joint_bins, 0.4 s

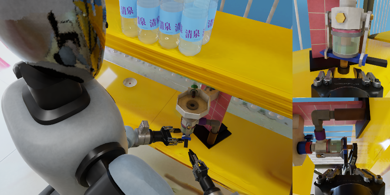R joints -28 38 -54 76 120 -23 -53, 396 -67 70, 32 95 1, -1 1 -100, 19. L joints 53 -53 30 -98 -31 -9 -31, 463 28 31, 88 -39 -27, -40 -92 0, 46. Camera -61 -361 924, 42 56 -71, 80 -60 0

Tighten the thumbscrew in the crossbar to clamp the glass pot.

128 128 128 128 128 128 128 49 108 153 129 142 110 115 203 117
